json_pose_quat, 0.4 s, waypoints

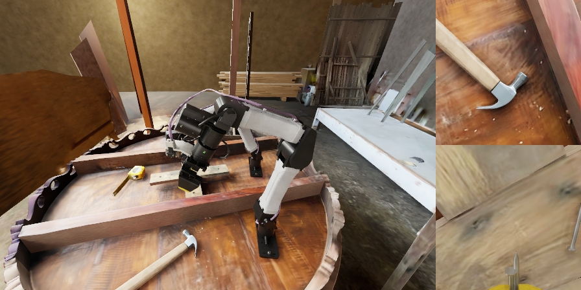R 357 -49 109, 4 -2 -100, -18 -98 1, 3. L 277 270 305, 48 1 -88, -1 -100 -1, 94. Camera 149 713 663, 7 -87 -48, -100 -8 0
{"right": {"position": [0.357, -0.049, 0.109], "rotation": [0.006, 0.996, -0.089, 0.019], "gripper": 0.003}, "left": {"position": [0.277, 0.270, 0.305], "rotation": [0.004, -0.969, 0.006, -0.245], "gripper": 0.094}}

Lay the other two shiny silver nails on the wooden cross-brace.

{"right": {"position": [0.357, -0.047, 0.110], "rotation": [0.007, 0.996, -0.086, 0.018], "gripper": 0.000}}
